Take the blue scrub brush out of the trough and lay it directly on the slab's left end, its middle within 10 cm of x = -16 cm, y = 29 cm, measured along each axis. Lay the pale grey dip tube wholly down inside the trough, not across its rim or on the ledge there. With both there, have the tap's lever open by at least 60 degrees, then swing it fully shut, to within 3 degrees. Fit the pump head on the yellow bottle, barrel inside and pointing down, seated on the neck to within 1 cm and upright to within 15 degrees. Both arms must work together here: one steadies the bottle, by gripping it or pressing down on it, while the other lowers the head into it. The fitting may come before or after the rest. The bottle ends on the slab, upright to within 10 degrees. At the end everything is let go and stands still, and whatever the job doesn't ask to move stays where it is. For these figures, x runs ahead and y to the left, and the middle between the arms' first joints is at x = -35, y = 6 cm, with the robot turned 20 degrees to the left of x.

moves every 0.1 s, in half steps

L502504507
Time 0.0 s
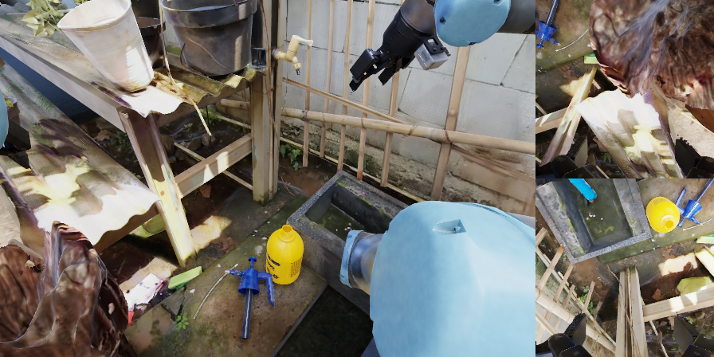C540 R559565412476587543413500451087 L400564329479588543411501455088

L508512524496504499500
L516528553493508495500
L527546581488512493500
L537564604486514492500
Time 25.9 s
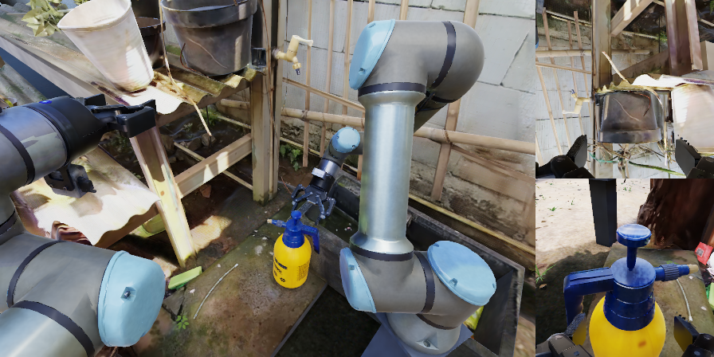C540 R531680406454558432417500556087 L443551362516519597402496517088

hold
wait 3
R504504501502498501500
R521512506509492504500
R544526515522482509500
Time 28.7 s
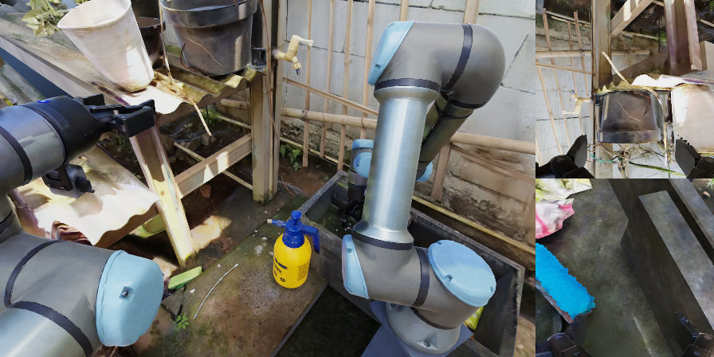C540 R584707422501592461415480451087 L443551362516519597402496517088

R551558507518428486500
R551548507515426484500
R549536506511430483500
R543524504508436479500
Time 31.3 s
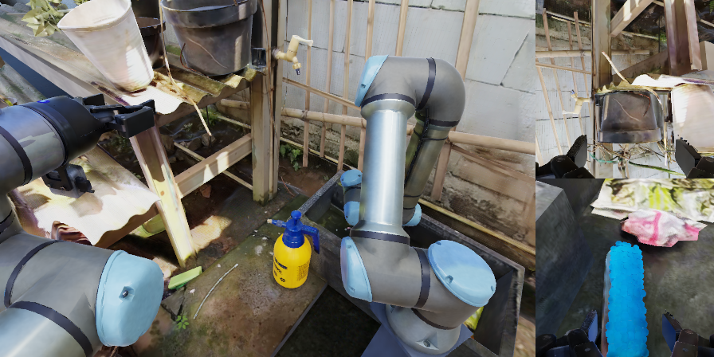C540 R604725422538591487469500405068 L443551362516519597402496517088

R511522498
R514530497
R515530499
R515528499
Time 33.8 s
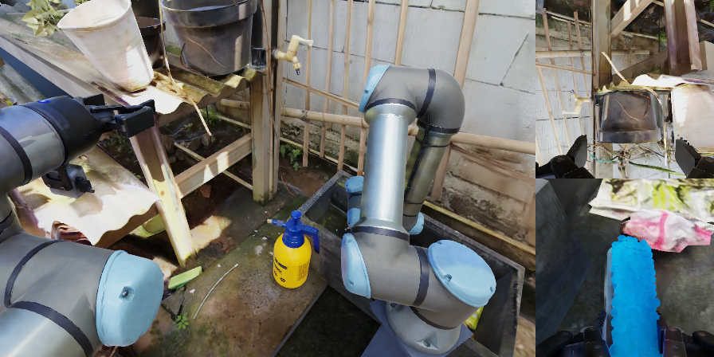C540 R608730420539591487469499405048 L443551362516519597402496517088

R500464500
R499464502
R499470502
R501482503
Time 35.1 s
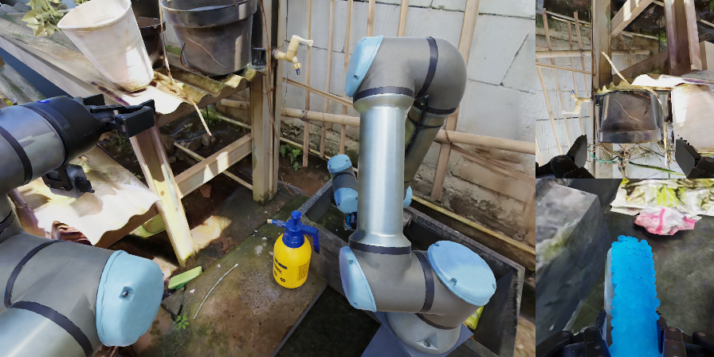C540 R587706430540591497472510405047 L443551362516519597402496517088

R298334529528492500490
R282318497529492503490
R277312461528492506490
R286310426529492509490
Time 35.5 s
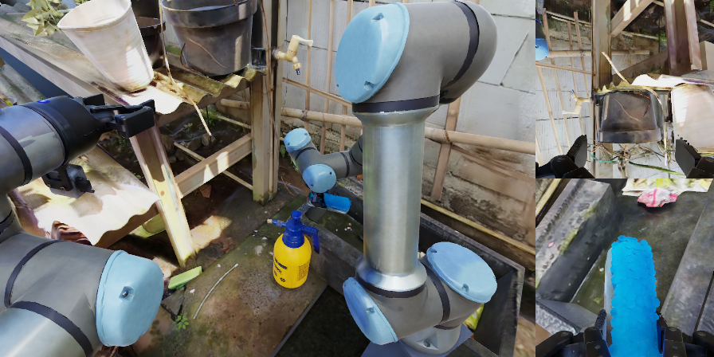C540 R549674428538591515476526406047 L443551362516519597402496517088

R308316393525492512490
R336328374523494513490
R373348369520494514490
R408376378516494513490
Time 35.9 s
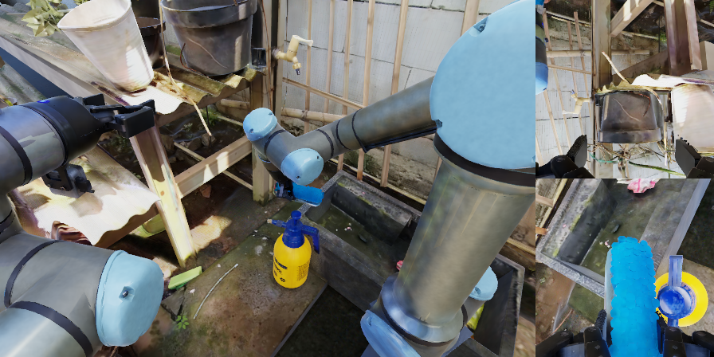C540 R520644406530591529477537410047 L443551362516519597402496517088

R440406401511496511490
R466442438506498507490
R487474473
R496494494
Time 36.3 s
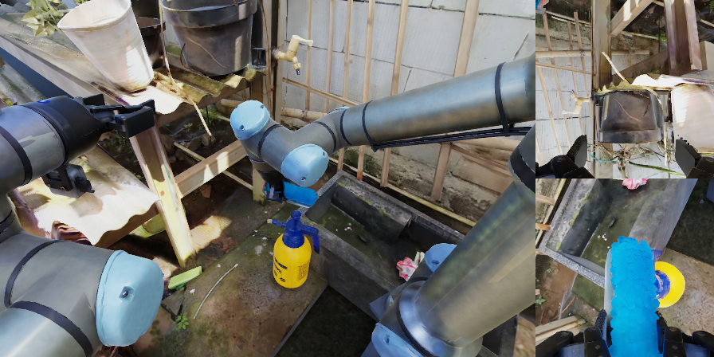C540 R514634395525591533477539411047 L443551362516519597402496517088

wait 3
R492506499
R467526491495502502490
R431558480487504506490
R397594462480508507490
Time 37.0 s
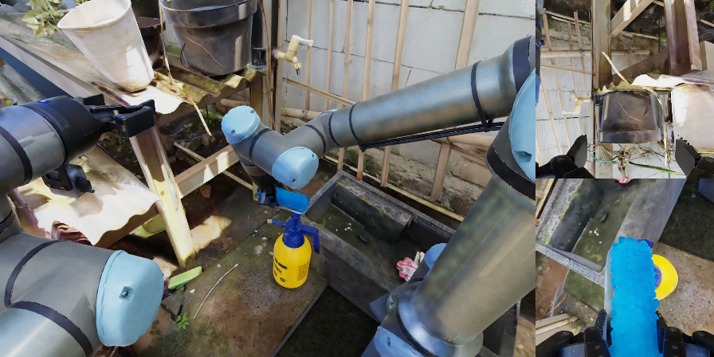C540 R506641393524593529475535410047 L443551362516519597402496517088

R375626441476510508490
R362652419472514506490
R361674395469518503490
R367694371468520498490
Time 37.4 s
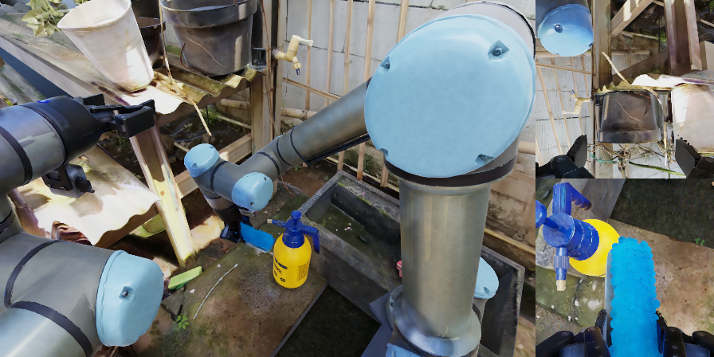C540 R482669378523597510466517408047 L443551362516519597402496517088

R384706352468522494490
R407708342469522490490
R434698339473522487490
R459682347478520485490
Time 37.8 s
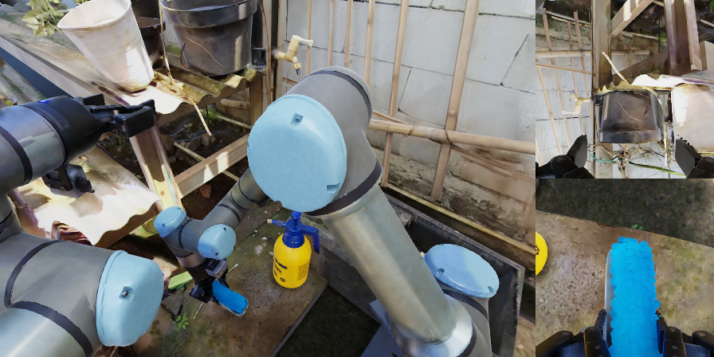C540 R466705349529595488454503411047 L443551362516519597402496517088

R477656365482518485490
R492620394487514489490
R499574431492508493490
R502532468497504497490
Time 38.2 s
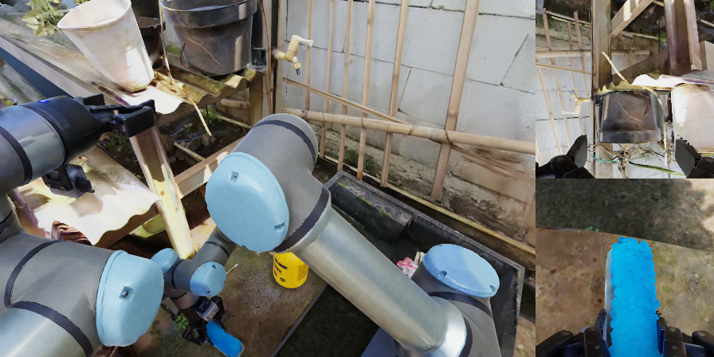C540 R464725332534592479447500415047 L443551362516519597402496517088

R498508493
R502502501
hold
hold
R503514499
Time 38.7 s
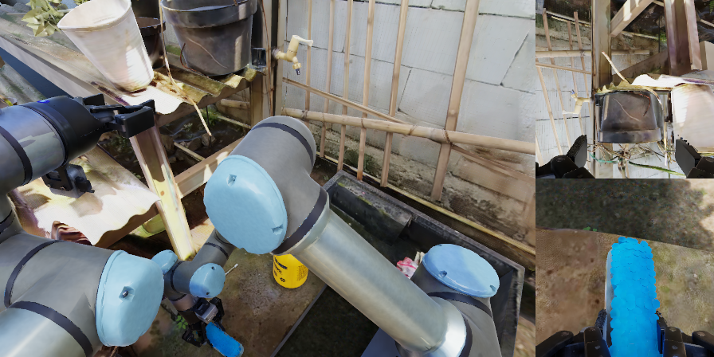C540 R464726332534592479447500415047 L443551362516519597402496517088

R501526498
R500534500
R497526501
R500520500
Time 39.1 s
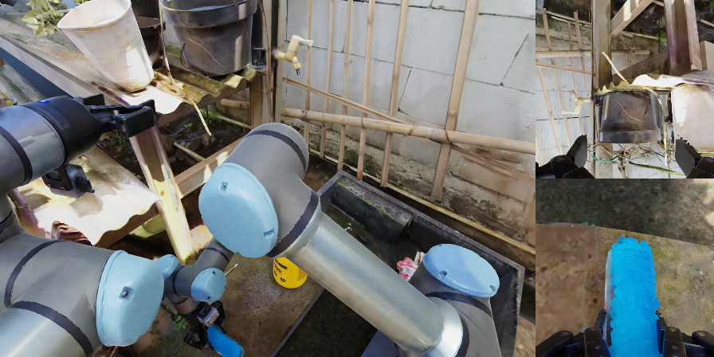C540 R465731331534592479447500415047 L443551362516519597402496517088

R500516500
R500512500
R498508499
R498502499500500500525
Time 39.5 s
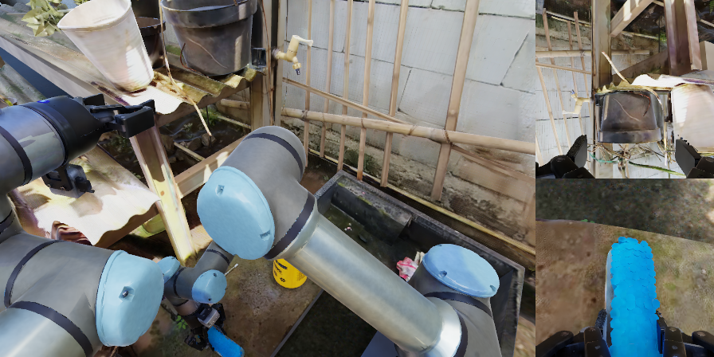C540 R465733331534592479447500415047 L443551362516519597402496517088

R498502499500500500525
R500498500500500500525
R500496500500500500518
R500486500500500500507
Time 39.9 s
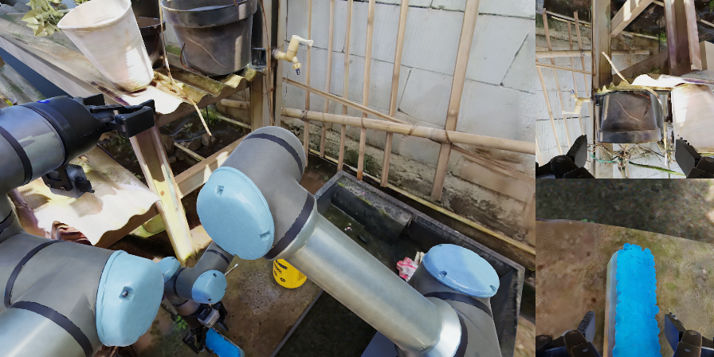C540 R465732331534591479447500415072 L443551362516519597402496517088

R498474499
R497464501
R500464500
R500468500
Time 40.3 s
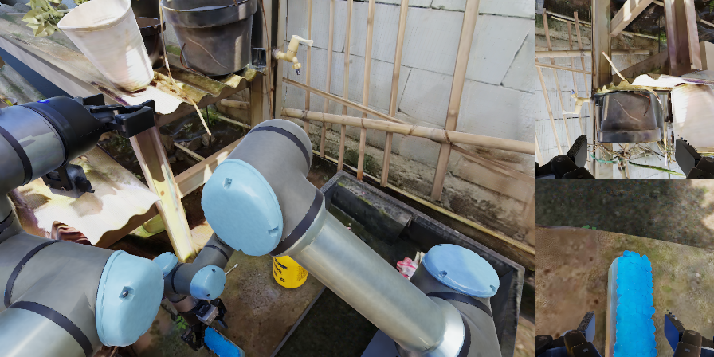C540 R465727331534591479447500415072 L443551362516519597402496517088

R500468500
R497466501
R498464499
R500464500
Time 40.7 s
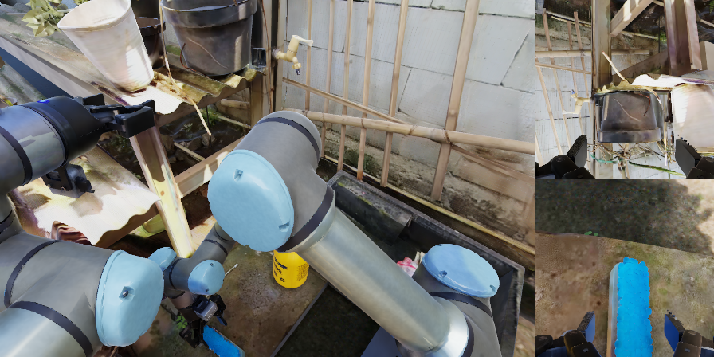C540 R465721331534591479447500415072 L443551362516519597402496517088

R500470500
R500480500
R498492499
hold
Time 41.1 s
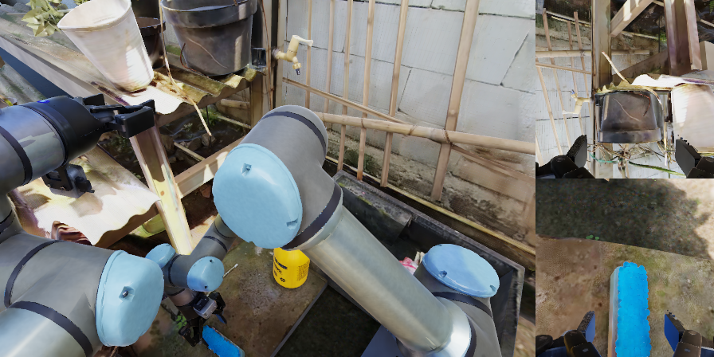C540 R465718331534591479446500416072 L443551362516519597402496517088

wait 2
R499498504500502500500
R498502510504510501500
R500504522510520502500
R501508530514532503500
R504510540518542503500
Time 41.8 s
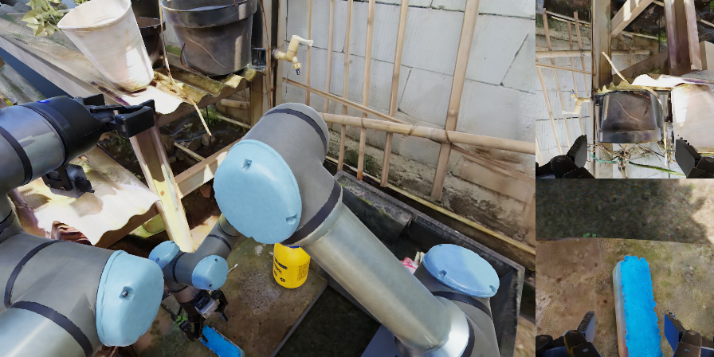C540 R465719335530593480435505424072 L443551362516519597402496517088

R503512548522550504500
R505512553524558505500
R507510559524564505500
R510510562523568507500
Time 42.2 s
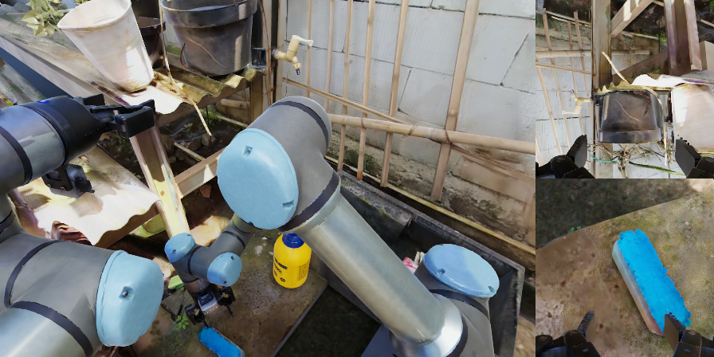C540 R466722344521597484412511454072 L443551362516519597402496517088

R511506565523570507500
R514504563523572507500
R517502562522572509500
R518500558520570510500
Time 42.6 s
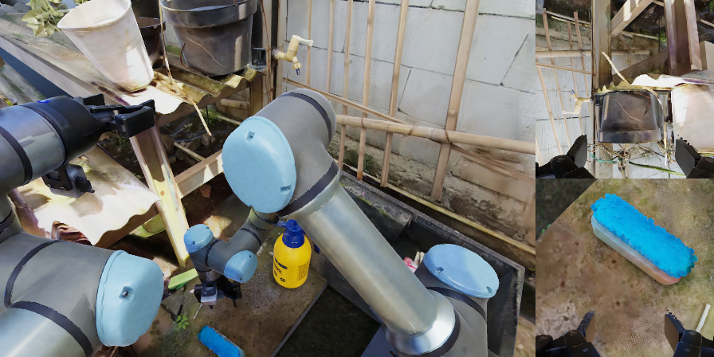C540 R468723355510599491401510498072 L443551362516519597402496517088

R519498557518564509500
R517494551514560508500
R515494544512552507500
R514494536510544508500
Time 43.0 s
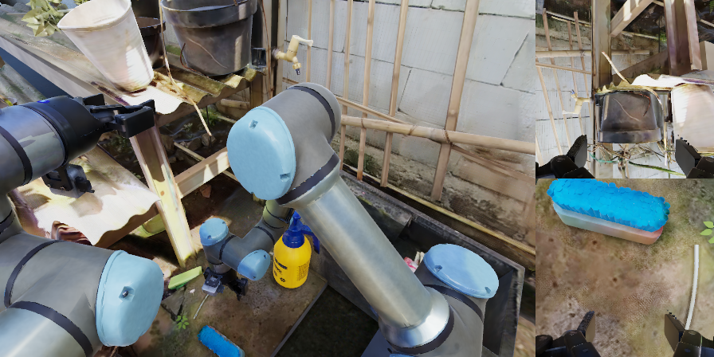C540 R471722363503600498406503535072 L443551362516519597402496517088

R511496526508532507500
R509496516505520504500
R503498508502508501500
R500498504
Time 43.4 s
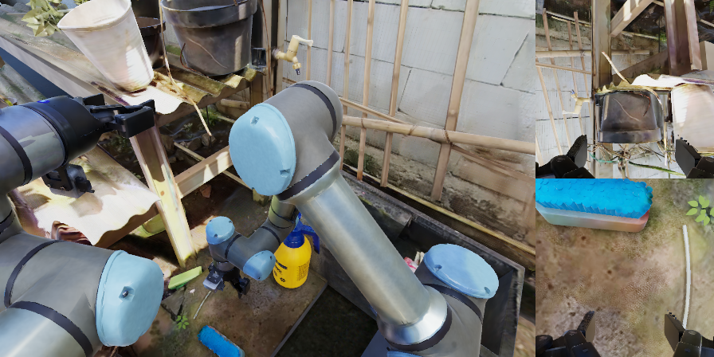C540 R472722366500600500411500546072 L443551362516519597402496517088

hold
hold
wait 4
R486510503
R446534511
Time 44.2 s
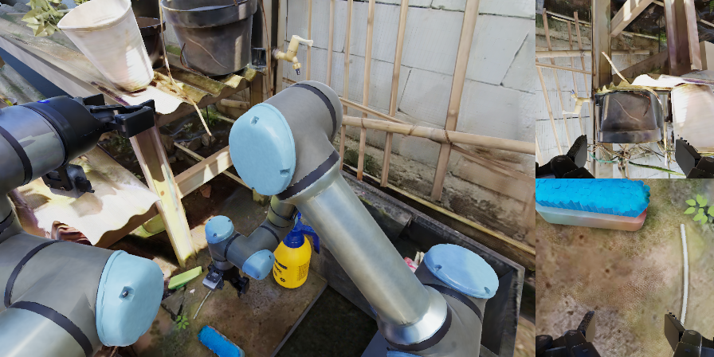C540 R470722367500600500411500546072 L443551362516519597402496517088

R404566516500498500500
R376588514500496500500
R386588505500494500500
R419566499
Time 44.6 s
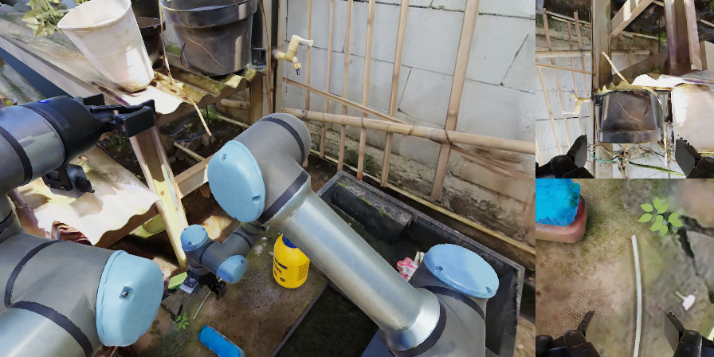C540 R450736370500600501410499543072 L443551362516519597402496517088

R465534495
R493512497
R503504497
R503504497
R503504497
R503504497
R503504497
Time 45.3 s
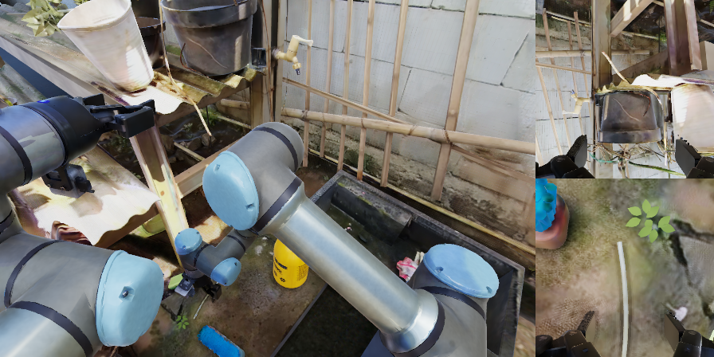C540 R447738370500600501410500543072 L443551362516519597402496517088

hold
hold
hold
hold
R501498498500500500490
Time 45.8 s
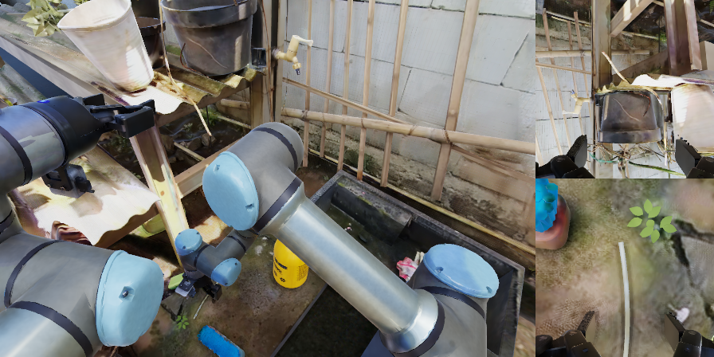C540 R448739369500600501410500543072 L443551362516519597402496517088

R501498496500498500490
R501498498500498500490
R500498500500498500491
R499500502500500500492
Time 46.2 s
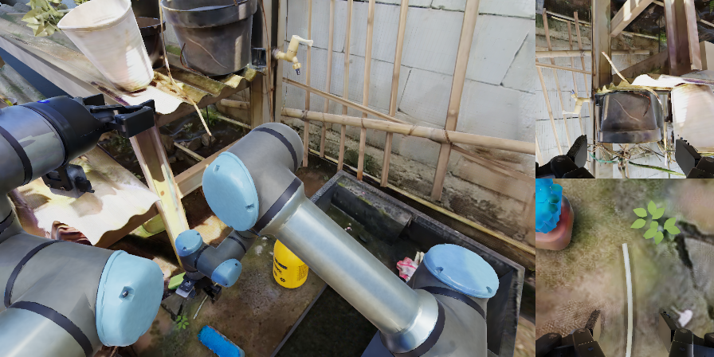C540 R448739369500600500409500542057 L443551362516519597402496517088

R499500502500500500485
R499500504500500500493
R499500504500500500486
R499500504500500500493
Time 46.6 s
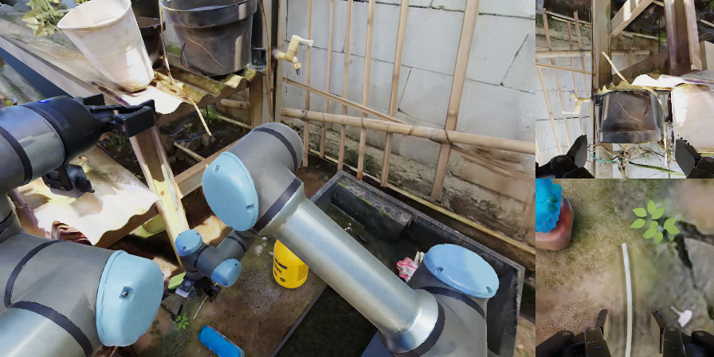C540 R448739369500600500409500542043 L443551362516519597402496517088

R499500502500500500486
R499498502500500500492
R501500503500500500484
R501500503500500500491
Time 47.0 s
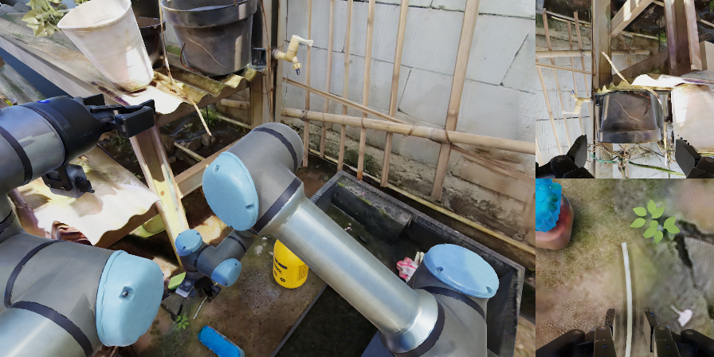C540 R448739369500600500409500542027 L443551362516519597402496517088

R499498502500500500480
R500500500500500500488
R500500500500500500477
R499498502500500500488
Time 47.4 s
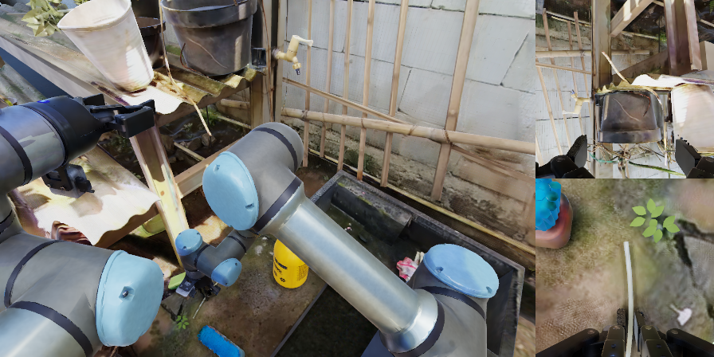C540 R448739369500600500409500542009 L443551362516519597402496517088

R500500500500500500488
R500500500500500500492
R499498502500500500492
R500500500500500500492
hold
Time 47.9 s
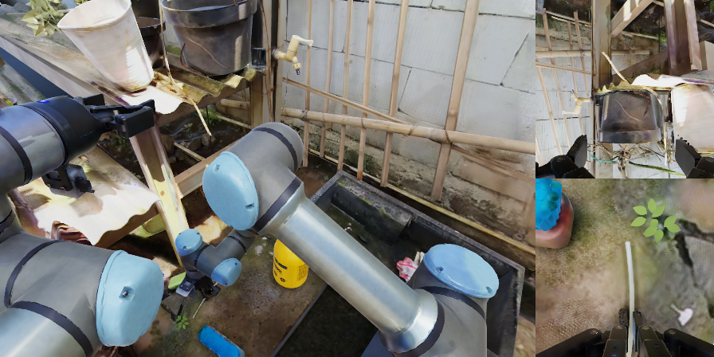C540 R448739369501600500409500542007 L443551362516519597402496517088

hold
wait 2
R500488500
R500476500
R500466500
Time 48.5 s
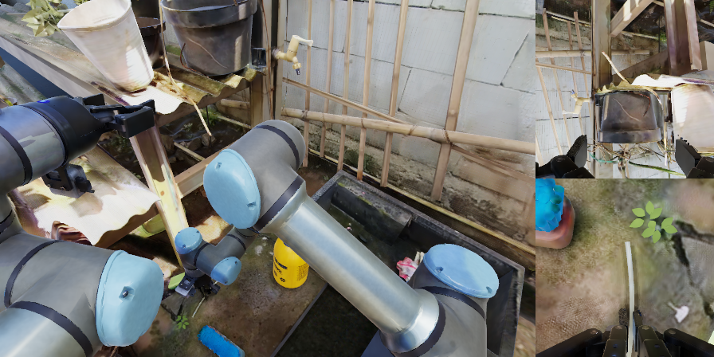C540 R448736369500600500409500542007 L443551362516519597402496517088

R500466500
R500476500
R500488500
hold
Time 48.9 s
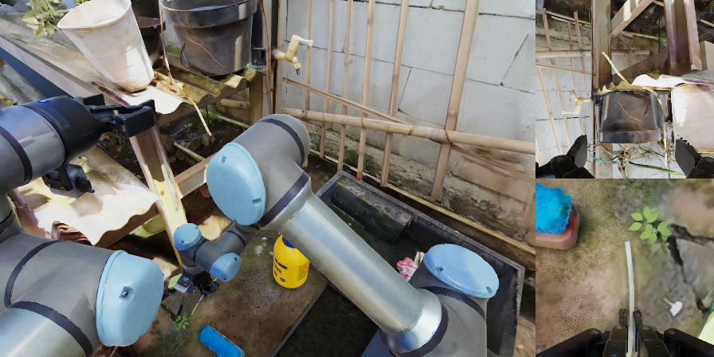C540 R448733369500600500409500542007 L443551362516519597402496517088

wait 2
R502496505
R508490518
R518480537500496500492
R527468558501494503492
R539458575501490503492
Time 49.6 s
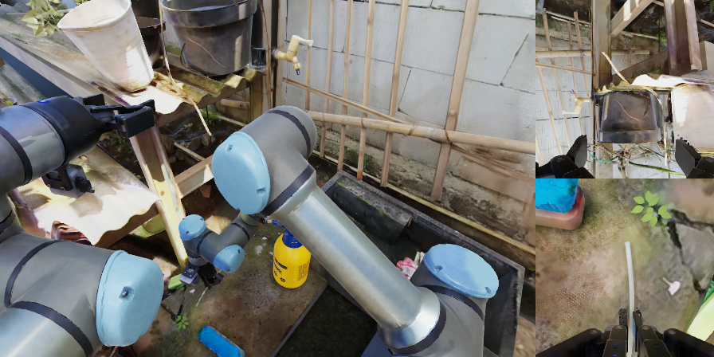C540 R452729377500600501408500540007 L443551362516519597402496517088

R550450592501490503492
R563442604500486500492
R577436611502486501492
R590430616502484501492
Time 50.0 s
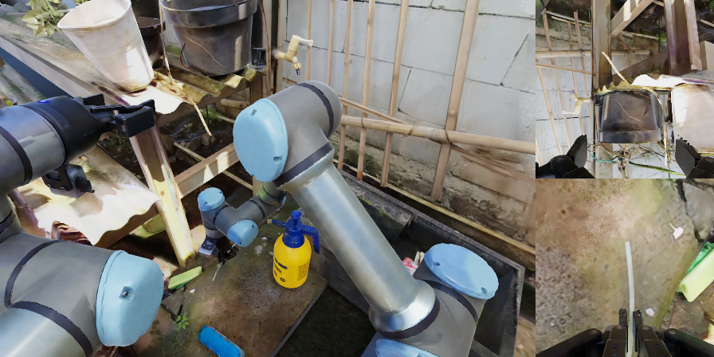C540 R464718395499600501405499532007 L443551362516519597402496517088

R606426618502484501492
R619422619502482501492
R634422614504480501492
R645422608504480501492
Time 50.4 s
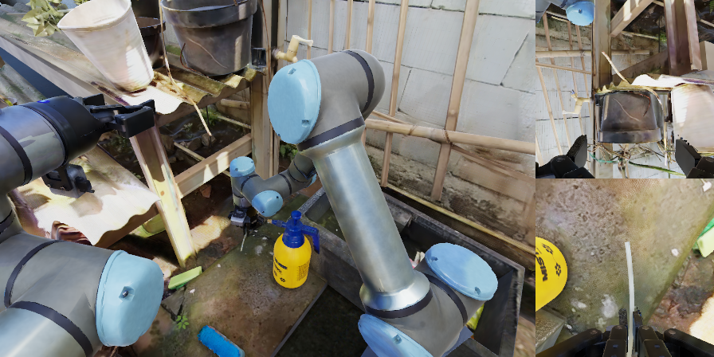C540 R486704417498600503402498521007 L443551362516519597402496517088

R655422599504480501492
R662422586503480499492
R668424571503478499492
R671428558503478497492
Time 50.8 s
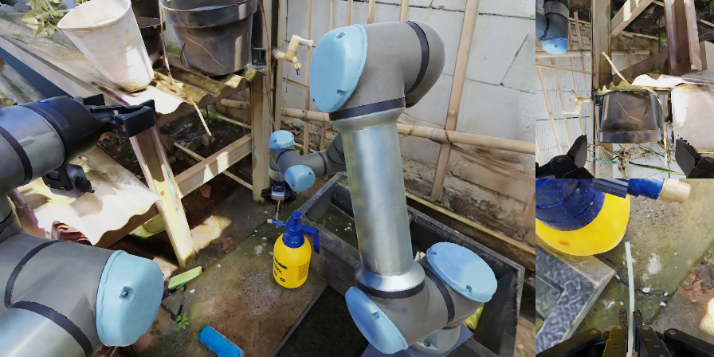C540 R515690432498600504400498508008 L443551362516519597402496517088

R672432543504478500492
R666436530503480497492
R663440516503480497492
R655446504503480497492
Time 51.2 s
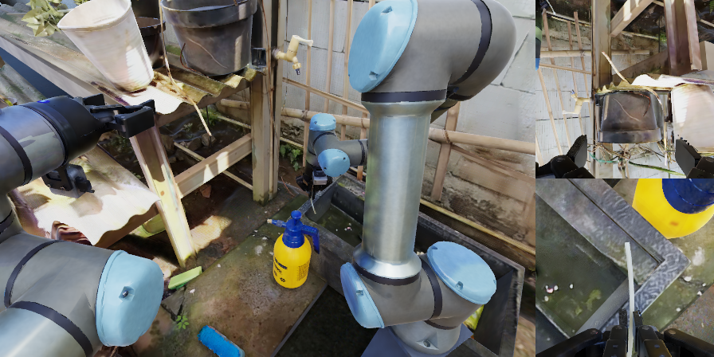C540 R546678437499600507400500495008 L443551362516519597402496517088

R647452492503480497492
R632458485501482496492
R622464479501484496492
R611468474501486496492
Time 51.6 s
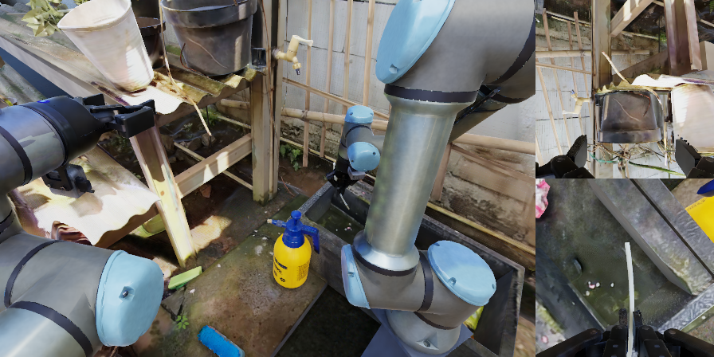C540 R570671434501600508401502484008 L443551362516519597402496517088

R596474473501486496492
R579478473501488496492
R566484474501490496492
R552486477501492498492
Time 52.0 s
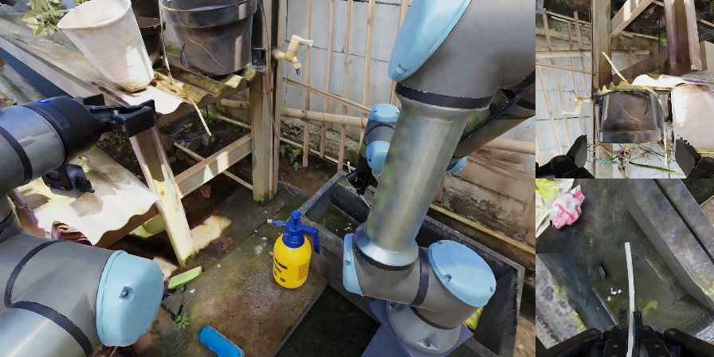C540 R584667430502600509403504476008 L443551362516519597402496517088

R537490482501494498492
R521494489
R508498495
hold
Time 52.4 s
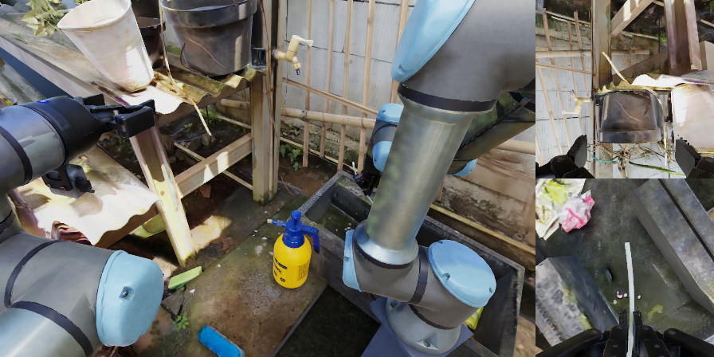C540 R588666428503600509403505475008 L443551362516519597402496517088

hold
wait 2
R504510501500496500492
R510534508497488501492
R518570514497478501492
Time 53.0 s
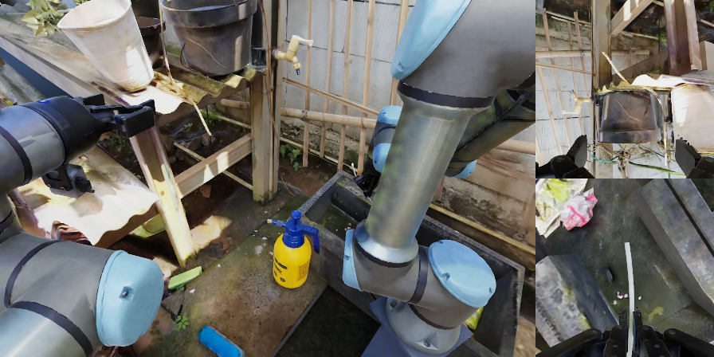C540 R589669429502600509405505470008 L443551362516519597402496517088

R526606516497470501492
R531634510497462501492
R531654497497456503492
R526662482497452503492
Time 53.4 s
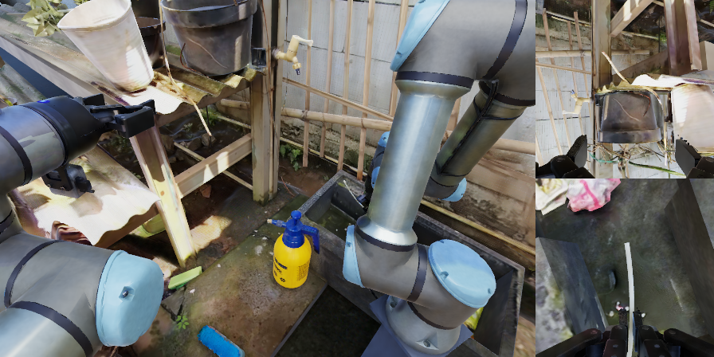C540 R594693430499600508415503448008 L443551362516519597402496517088

R521662467497450503492
R513654456499452504492
R507636449499456504492
R499614448500462504492
